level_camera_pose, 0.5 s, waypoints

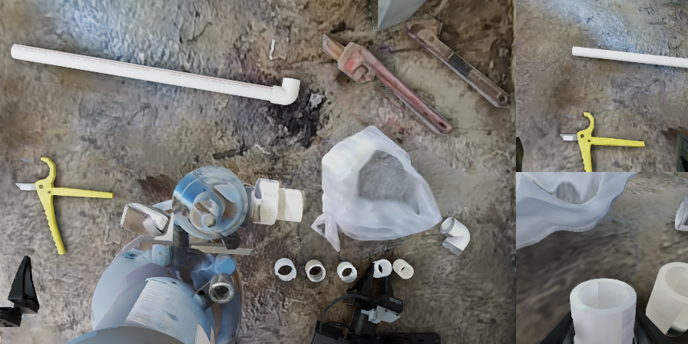R 303 1030 -321, 34 31 89, 93 1 -36, 35. L -386 754 -217, 2 55 84, 100 -2 -1, 98. Camera 1060, 4 99 -10, 100 -4 0
R576758170534531589593501464035 L404689196502555584600498499098

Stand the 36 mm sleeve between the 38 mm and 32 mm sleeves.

R576758170534532588593500464049 L403688196502555584600498499098
